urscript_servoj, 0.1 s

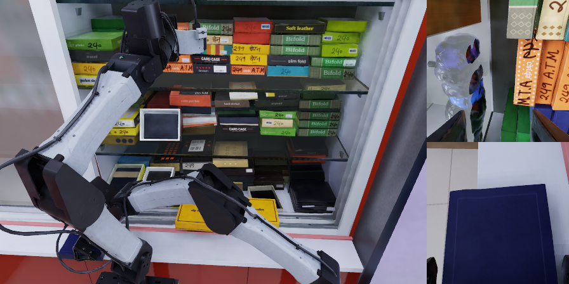R joints 78 150 126 -27 -9 -11, 111 410 27, -2 65 -76, 100 4 0, 97. L joints -20 68 95 -16 -24 94, 335 182 580, 98 8 19, 19 -1 -98, 49. Camera -383 -9 664, 87 9 -49, 11 -99 0
servoj([1.3578, 2.6096, 2.1967, -0.4690, -0.1590, -0.1969]) # right
rq_move(3) # right
servoj([-0.3512, 1.1833, 1.6650, -0.2706, -0.4218, 1.6373]) # left
rq_move(127) # left

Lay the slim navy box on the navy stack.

servoj([1.3590, 2.6182, 2.1827, -0.4344, -0.1491, -0.1930]) # right
rq_move(0) # right
servoj([-0.3667, 1.1658, 1.6457, -0.2875, -0.4443, 1.6582]) # left
rq_move(125) # left
